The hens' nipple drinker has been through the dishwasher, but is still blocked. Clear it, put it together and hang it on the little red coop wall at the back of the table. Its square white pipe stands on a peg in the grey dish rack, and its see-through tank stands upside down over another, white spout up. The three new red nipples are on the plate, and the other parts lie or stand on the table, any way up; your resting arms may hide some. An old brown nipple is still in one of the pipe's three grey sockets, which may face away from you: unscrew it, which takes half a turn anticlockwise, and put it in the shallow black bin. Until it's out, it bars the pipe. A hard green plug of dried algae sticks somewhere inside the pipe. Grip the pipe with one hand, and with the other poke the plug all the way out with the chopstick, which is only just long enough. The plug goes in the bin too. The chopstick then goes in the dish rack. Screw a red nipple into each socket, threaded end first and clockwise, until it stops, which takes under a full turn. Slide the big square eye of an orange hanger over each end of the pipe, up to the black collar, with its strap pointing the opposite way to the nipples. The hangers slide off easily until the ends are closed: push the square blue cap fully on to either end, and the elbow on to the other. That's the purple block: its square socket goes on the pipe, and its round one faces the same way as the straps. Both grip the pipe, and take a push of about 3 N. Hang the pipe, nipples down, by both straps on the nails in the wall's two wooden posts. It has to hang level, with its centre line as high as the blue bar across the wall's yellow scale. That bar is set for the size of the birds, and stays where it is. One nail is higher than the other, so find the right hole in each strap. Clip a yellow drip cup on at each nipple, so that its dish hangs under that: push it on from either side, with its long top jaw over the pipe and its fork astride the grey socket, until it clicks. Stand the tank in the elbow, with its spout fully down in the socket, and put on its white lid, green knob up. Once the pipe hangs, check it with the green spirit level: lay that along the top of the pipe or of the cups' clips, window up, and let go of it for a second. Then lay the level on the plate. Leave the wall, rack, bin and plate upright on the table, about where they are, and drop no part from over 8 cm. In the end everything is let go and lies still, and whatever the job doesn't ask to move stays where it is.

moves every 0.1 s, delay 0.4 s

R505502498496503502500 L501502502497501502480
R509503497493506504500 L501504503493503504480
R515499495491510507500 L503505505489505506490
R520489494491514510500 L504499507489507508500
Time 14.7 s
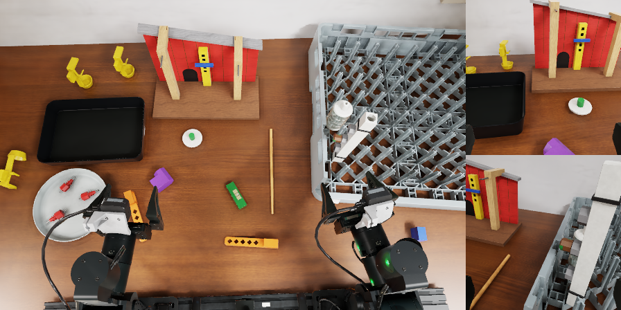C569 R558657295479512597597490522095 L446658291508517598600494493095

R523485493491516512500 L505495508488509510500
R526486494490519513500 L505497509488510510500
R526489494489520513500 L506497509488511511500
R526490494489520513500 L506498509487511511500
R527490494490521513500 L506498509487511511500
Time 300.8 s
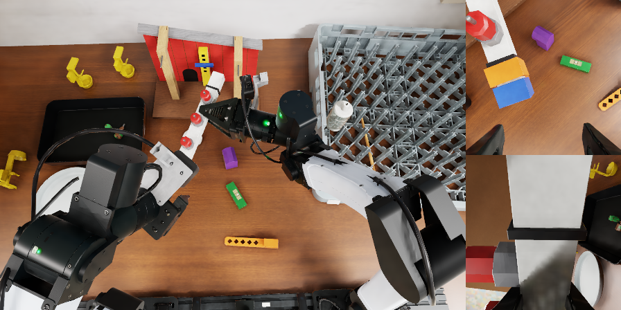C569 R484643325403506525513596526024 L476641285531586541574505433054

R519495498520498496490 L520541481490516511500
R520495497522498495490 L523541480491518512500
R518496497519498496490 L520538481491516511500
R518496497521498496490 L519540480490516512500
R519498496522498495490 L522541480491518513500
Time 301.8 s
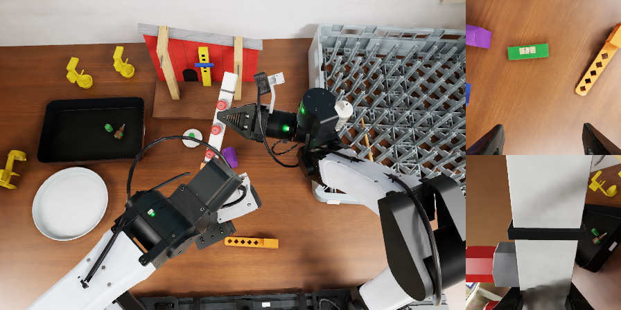C569 R493644324402506519517574565024 L495661279518596519543509410054

R519499496520498495490 L523528483493518509500
R518499497518499496490 L521526483493516509500
R516497497518499496490 L518526483493515509500
R515498497516498496490 L516522484494514507500
R515499498515499497490 L515522484493514507500
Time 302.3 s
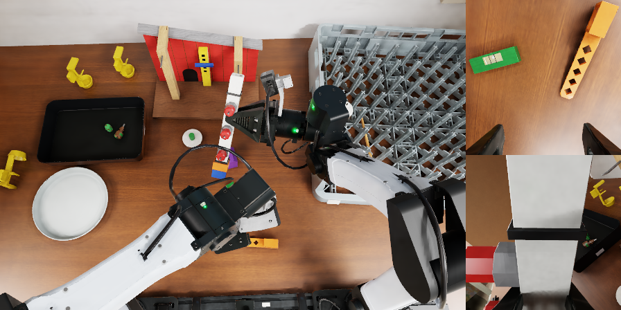C569 R498644323401507515517559579024 L503672275508599510525507403054

R514496499515499498490 L513520484493512507500
R511496499511500498490 L509515486494510505500
R510496499509500498490 L506514485495509505500
R510495500509501499490 L504514485495508505500
R510494501509501499490 L505515485494508505500
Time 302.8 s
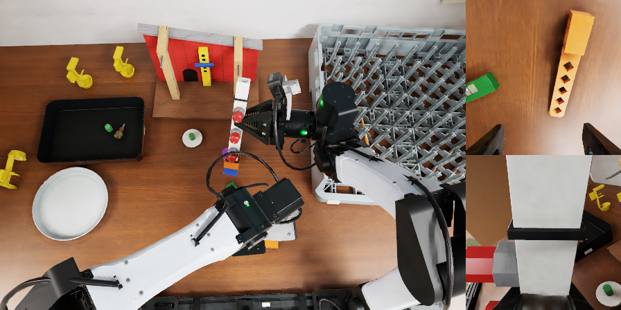C569 R501644322401509513515544589024 L510679273500600505511505401054

R511495501508501499490 L504516485494508505500
R511495500508501499490 L504515485494508505500
R510495501508501499490 L504515484494508505500
R509495501506501499490 L503513485494506505500
R508495501505501499490 L500511486495505504500
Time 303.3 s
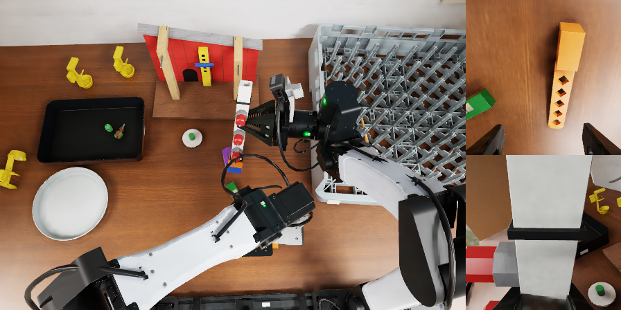C569 R502645322401509512514537592024 L513682272497600504504504400054

R508494502504502500490 L499509487495504503500
R507493502504502500490 L498508486495504503500
R507493502503502500490 L498508486495504503500
R506494502503502500490 L498508486495504503500
R503498501 L498508489496503503500
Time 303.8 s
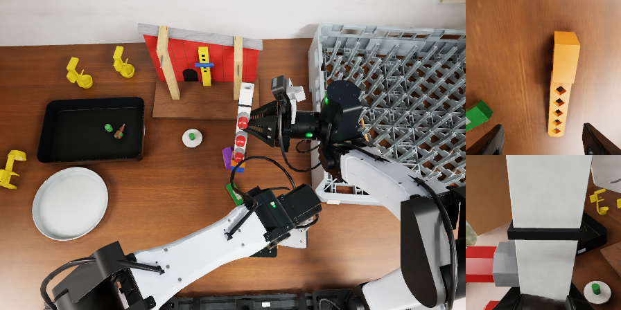C569 R503645321401510511513533593024 L515683272496600503501503400054

L497506491496502502500
R501502500 L498504494497501501500
L498503495
L498503496
L498503497
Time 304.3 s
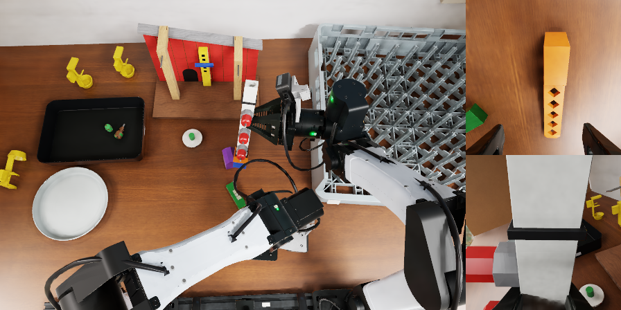C569 R505643322401509513515529594024 L515684270494600502498501400054

L497503498
L497503499
L498502499
hold
hold
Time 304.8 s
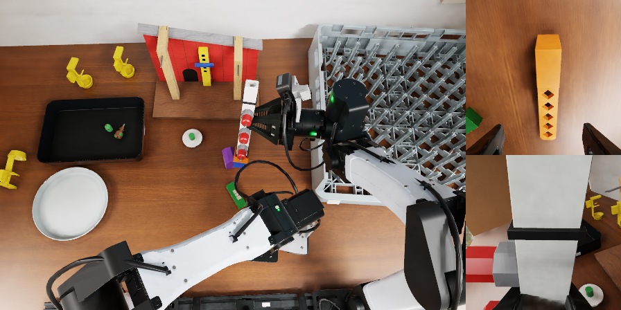C569 R505643322401509513515529594024 L515685269494600500497500400054

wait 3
L499510498
L499519497499500500500
L499517497
L501516499
L503514501
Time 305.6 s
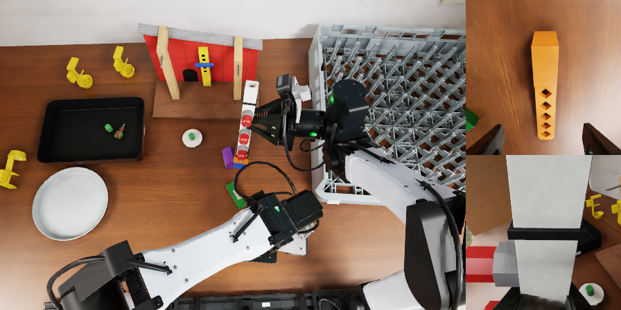C569 R505643322401509513515530594024 L514686268493600499497499400054

L503515501
L502514501
L503508501
L503506502
L503506504
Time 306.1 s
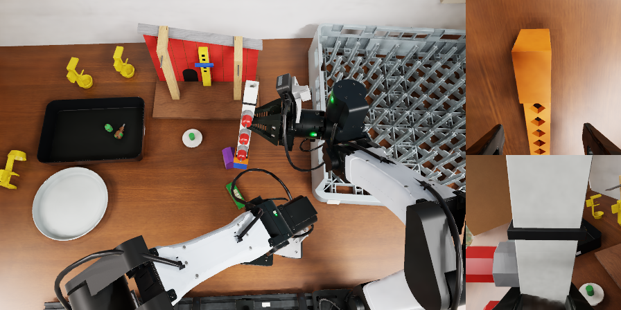C569 R505643322401509513515530594024 L513694267492600498497498400054

L502508504
L501509505500499499500
L501508505
L502504505
L502502504
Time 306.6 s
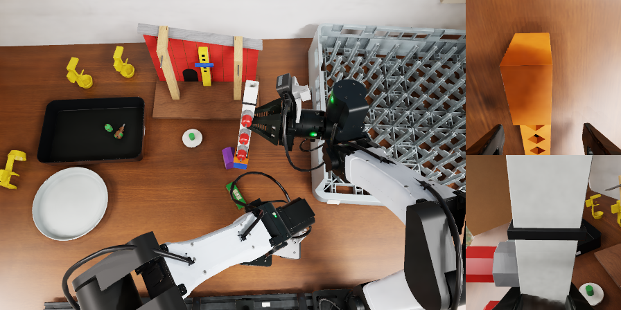C569 R505643322401509513515530594024 L513697267491600498497498400054

L503500504
L503500504
L502500504
L503500505
L502500504
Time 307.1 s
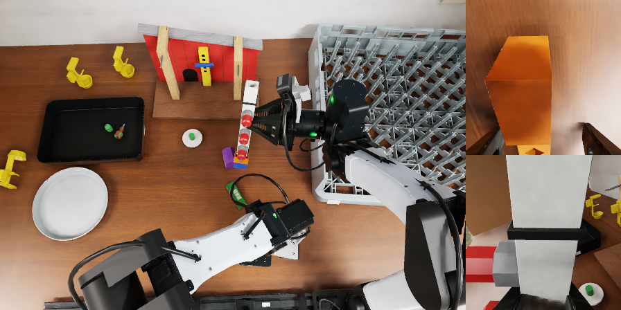C569 R505643322401509513515530594024 L513699267491600497497497400054

L501500503
L501499503
L500499502
L501499502
hold
hold
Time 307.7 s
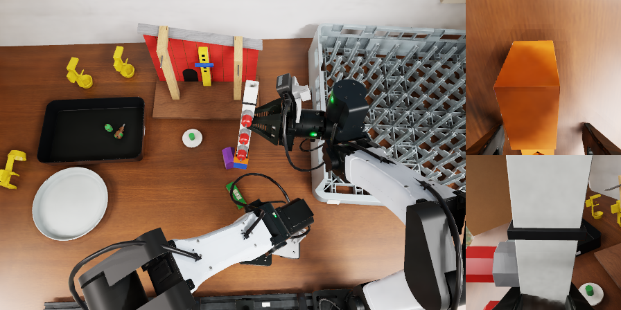C569 R505643322401509513515530594024 L513699268492600498497497400054

hold
L501499501501500500460
L501499501501500500460
L501499500500500500475
L501499501500500500490
L501499501501500500490
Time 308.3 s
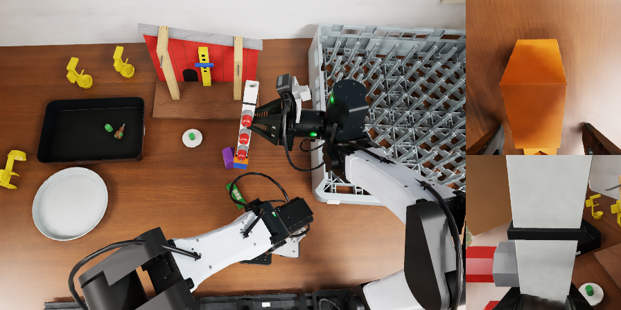C569 R505643322401509513515530594024 L513699268492600498497497400034

L501499500501500500490
R501505496500498500490 L500487503501500498490
R502510491501495501490 L499474506502501497490
R504514487502493502490 L497462513505503492490
R504516484502491502490 L498451520508504487490
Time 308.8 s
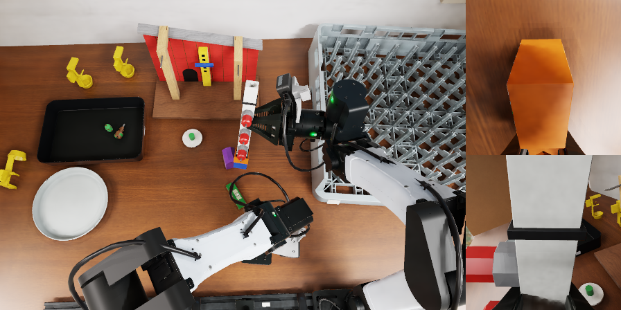C569 R505643322401509513515530594024 L513699268492600498497497400020

R502518486499491501490 L498456518508504488490
R501519489498492501490 L493462518508506488490
R501518491499493501490 L490465520509508487490
R501518493498494500490 L488468518509508488490
R500516495497496500490 L488467518509509486490
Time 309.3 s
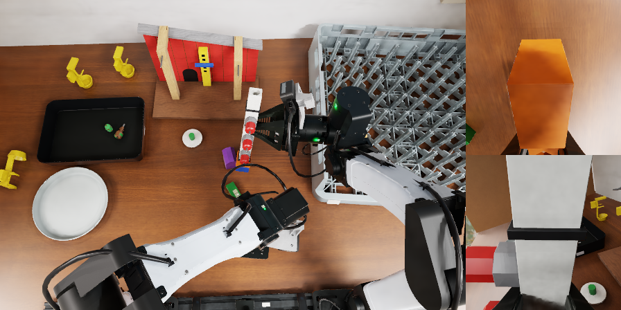C569 R507645318401507509510527596024 L512688273501600503496503400020

R499513498497497500490 L488469518509510486490
R499513499497497500490 L488472515508509487490
R499513500496497500490 L489471515509510487490
R499513500497498500490 L489470515509511486490
R500509500497498500490 L490473513508510487490
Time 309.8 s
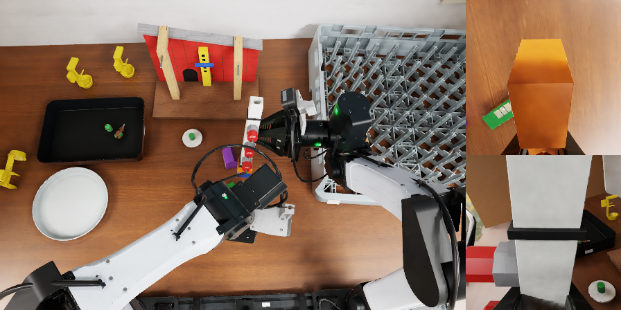C569 R507646316400505505506524597024 L508675283518597515492517402020

R500504499 L491470513508511486490
R500502499 L492469513509512485490
L494470512509511486490
L495466512510512485490
L495462514510512483490
